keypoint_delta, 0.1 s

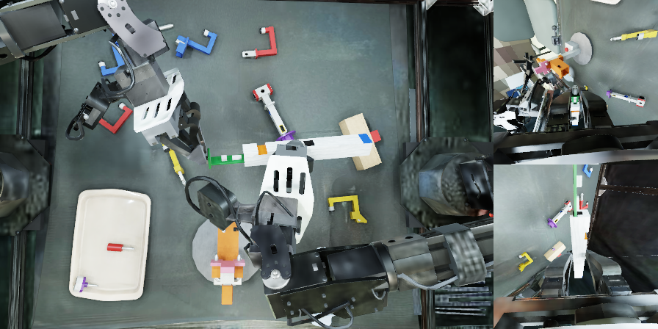R 96 473 48, 20 71 68, -7 -68 73, 24. L -45 472 46, 34 65 -68, -6 74 67, 13. Camera 699, 5 100 7, 100 -5 0

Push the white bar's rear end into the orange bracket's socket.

R501500501502484516505516481 L515502501502489490500508508
